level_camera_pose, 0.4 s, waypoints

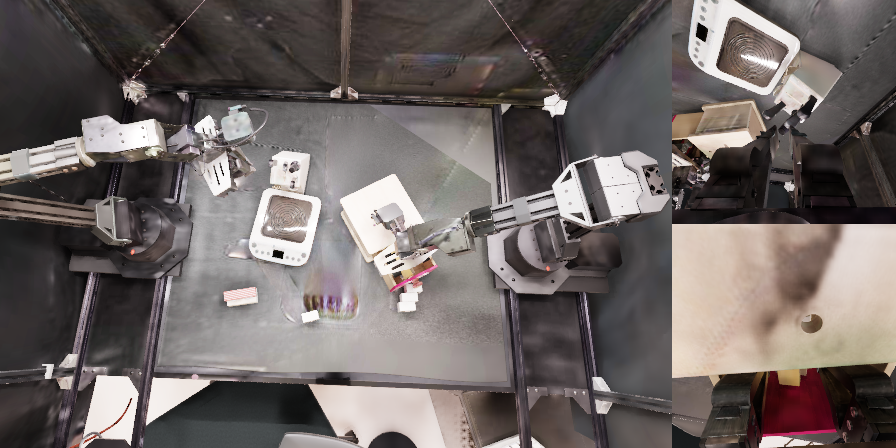R 160 951 182, 1 100 -1, 90 0 45, 38. L -178 758 347, 48 86 16, -30 -1 95, 8. Camera 996, 0 96 28, 100 0 0
R540738295501600499590500545038 L456690337548586516470499595008

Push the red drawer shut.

R540737296501600499590500545053 L456690337548586516470500595007
